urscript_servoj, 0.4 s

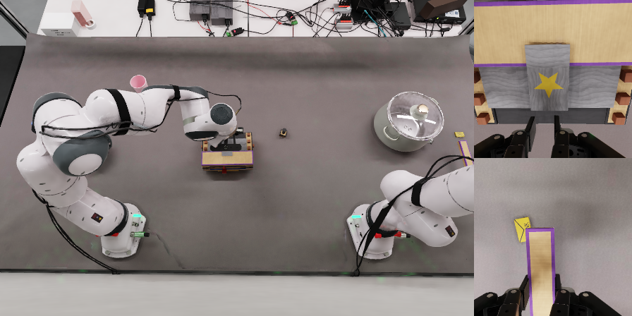R joints -58 5 -9 -146 1 154 113, 185 -960 83, 2 -5 -100, 0 100 -5, 32. L joints -29 14 -25 -130 34 148 98, 354 80 116, 25 -1 -97, -3 100 -2, 26. Camera -154 26 1214, 34 1 -94, 1 -100 -1
servoj([-1.0090, 0.0852, -0.1629, -2.5466, 0.0152, 2.6919, 1.9728]) # right
rq_move(164) # right
servoj([-0.5049, 0.2527, -0.4328, -2.2672, 0.5848, 2.5875, 1.7108]) # left
rq_move(181) # left

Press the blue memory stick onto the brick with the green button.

servoj([-0.9906, -0.1892, -0.1562, -2.5596, -0.0380, 2.4682, 1.8312]) # right
rq_move(255) # right
servoj([-0.4498, 0.1233, -0.4275, -2.2812, 0.4611, 2.5296, 1.8186]) # left
rq_move(70) # left
